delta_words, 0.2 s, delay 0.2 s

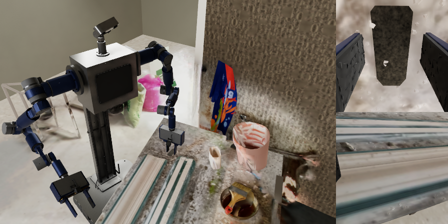R -381 1121 859, 60 42 -68, -65 -25 -72, 86. L 23 1274 1423, -1 100 -1, -89 0 47, 45. Base. Head 25 50. Camera 1290, 0 56 83, 100 0 0

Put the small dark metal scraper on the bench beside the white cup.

L down 6 away 1 tipaway 0 close 1 B500500501
